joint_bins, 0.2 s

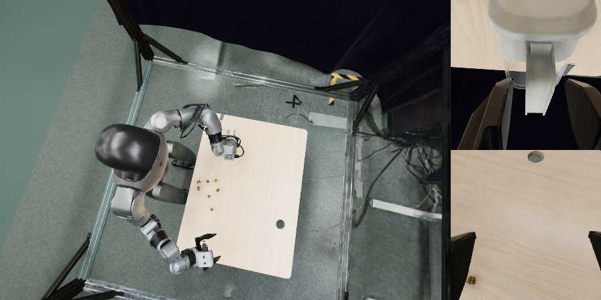R joints -23 -25 -32 -13 -17 53 75, 305 -261 221, 72 36 -60, 40 -91 -7, 82. L joints -73 42 -95 11 13 73 -72, 256 228 108, -8 50 -86, -99 -14 2, 37. Camera 290 -25 1043, -5 19 -98, 97 23 0

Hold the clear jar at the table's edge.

128 128 128 128 128 128 128 255 133 126 131 135 128 124 133 113
